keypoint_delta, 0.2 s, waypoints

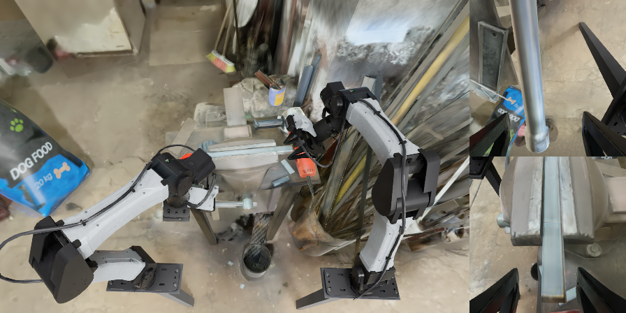R 159 709 452, -73 67 -13, -12 6 99, 52. L -167 758 298, -18 97 14, 2 14 -99, 66. Camera 892, -1 86 52, 100 1 0

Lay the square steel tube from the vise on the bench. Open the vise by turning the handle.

R486506498496505516501498508 L499518510508503505505496512
